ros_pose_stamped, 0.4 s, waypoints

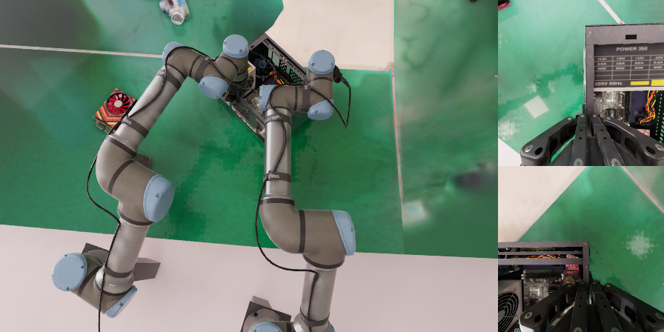R 832 -242 166, 7 -7 -100, -50 -87 3, 6. L 760 29 168, -5 0 -100, 86 -50 -5, 6. Camera 208 -202 1396, 25 8 -96, 32 -95 0
right_pose: {position: {x: 0.8319, y: -0.2415, z: 0.1661}, orientation: {x: 0.965, y: -0.258, z: 0.042, w: 0.026}}
right_gripper: {position: 0.0055}
left_pose: {position: {x: 0.7604, y: 0.0293, z: 0.1683}, orientation: {x: -0.866, y: -0.499, z: 0.022, w: 0.015}}
left_gripper: {position: 0.0056}

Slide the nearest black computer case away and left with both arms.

right_pose: {position: {x: 0.8429, y: -0.2266, z: 0.1535}, orientation: {x: 0.967, y: -0.246, z: 0.058, w: 0.020}}
right_gripper: {position: 0.0004}
left_pose: {position: {x: 0.7656, y: 0.0418, z: 0.1555}, orientation: {x: -0.860, y: -0.509, z: 0.008, w: 0.006}}
left_gripper: {position: 0.0004}
